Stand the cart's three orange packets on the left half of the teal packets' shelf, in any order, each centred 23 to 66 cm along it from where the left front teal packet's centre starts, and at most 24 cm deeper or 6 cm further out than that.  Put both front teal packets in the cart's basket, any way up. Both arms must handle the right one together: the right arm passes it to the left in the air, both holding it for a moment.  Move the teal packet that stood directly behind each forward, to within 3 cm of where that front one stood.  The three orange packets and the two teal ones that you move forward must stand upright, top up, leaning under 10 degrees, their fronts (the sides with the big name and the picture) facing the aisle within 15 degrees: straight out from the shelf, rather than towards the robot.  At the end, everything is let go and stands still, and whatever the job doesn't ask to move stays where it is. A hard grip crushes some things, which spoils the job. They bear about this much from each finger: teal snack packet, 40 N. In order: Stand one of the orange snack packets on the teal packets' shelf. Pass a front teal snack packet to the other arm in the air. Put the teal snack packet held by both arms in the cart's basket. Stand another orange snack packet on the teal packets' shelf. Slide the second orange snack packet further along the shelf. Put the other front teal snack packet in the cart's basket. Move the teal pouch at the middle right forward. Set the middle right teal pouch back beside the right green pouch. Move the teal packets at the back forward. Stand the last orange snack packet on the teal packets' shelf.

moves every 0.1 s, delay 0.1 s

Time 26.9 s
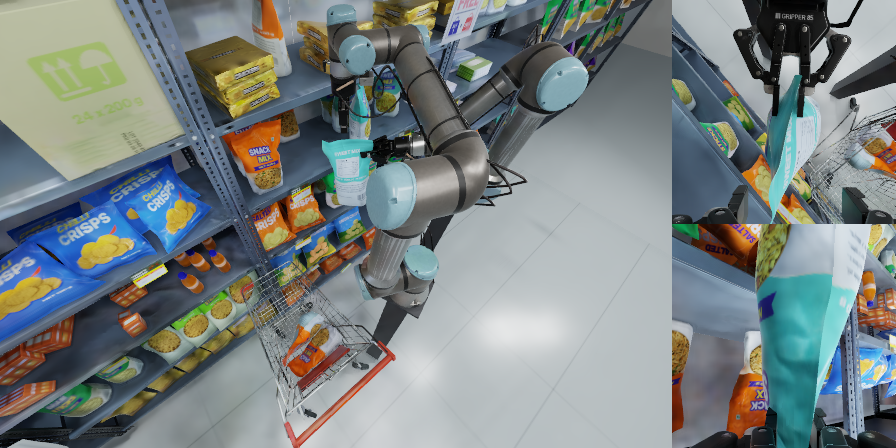C554 R520662452403523509491502400026 L504635452504600501495501400070

R499500498
hold
hold
hold
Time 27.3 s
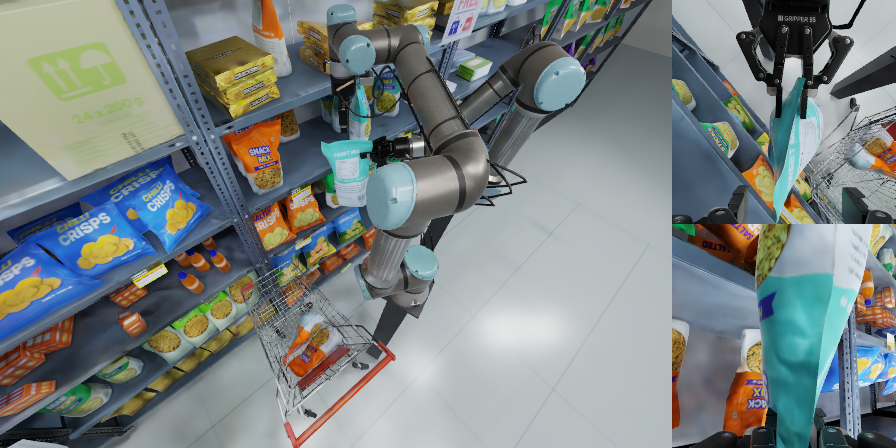C554 R519662451403522508492502400026 L504635452504600501495501400070

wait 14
R500501500502500502490 L500508501500501500500
R499502500504500503490 L500516503500502501500
R499504500507500507490 L500527506500503501500
R499507500509500510490 L499535508500504501500
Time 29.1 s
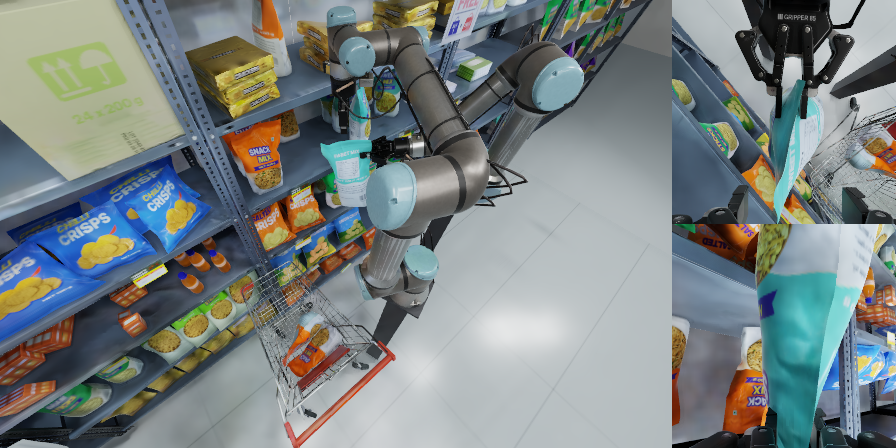C554 R519662451403521508492503400026 L504636452504600501494501400070

R500508500511500512490 L500546509500505501500
R500509500512501513490 L500554510500505500500
R500508500511501512490 L501559508500504500500
R500508500510501510490 L501561505
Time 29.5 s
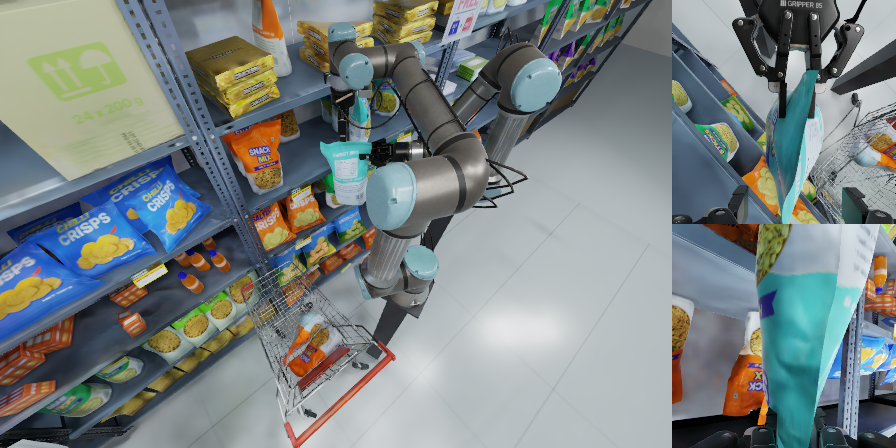C554 R519663451401511510491510401026 L504646454504600501491501400070

R500506500507500507490 L502554503
R500504500504500505490 L502546502
R500502499502500502490 L502531501
L501519501
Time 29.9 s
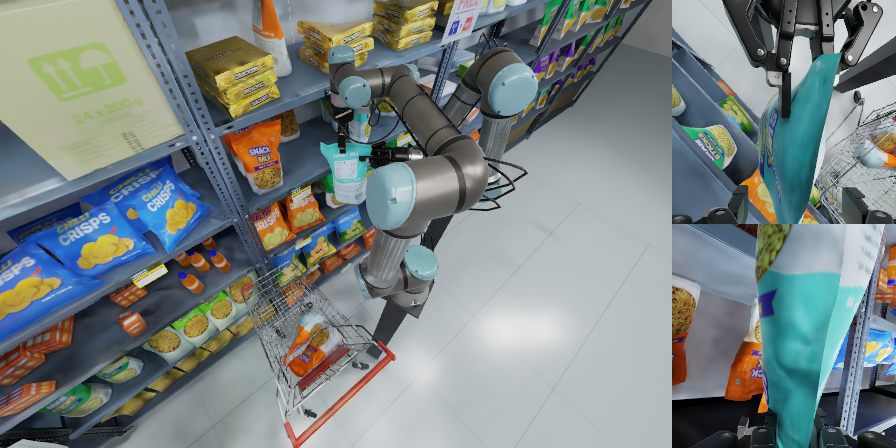C554 R519665451401503511490516402026 L504660455504600501489501401070

L501510501
L501505501
L501503501
hold
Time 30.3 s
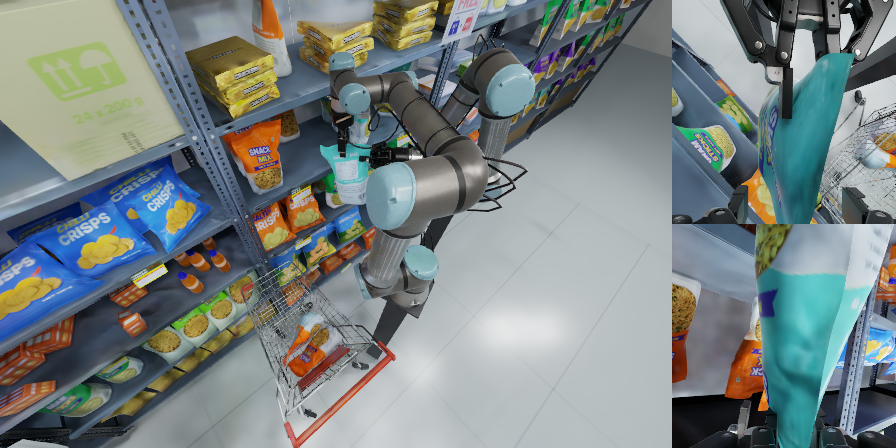C554 R519665451401502511489517402026 L504663455504600501489501401070

hold
hold
hold
hold
